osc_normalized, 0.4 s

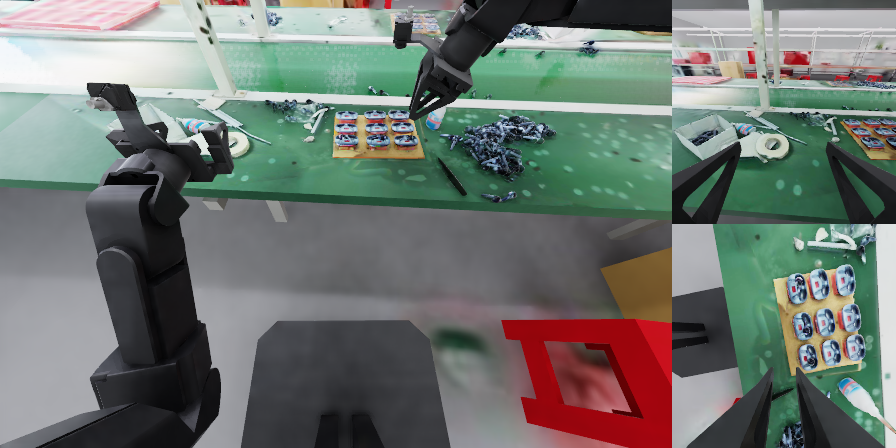R 609 -126 126, 7 34 -94, 98 -19 0, 25. L 530 264 142, 100 -1 -8, -1 -100 0, 99. Base. Camera 217 27 368, 50 0 -87, 0 -100 0

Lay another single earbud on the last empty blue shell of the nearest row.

done
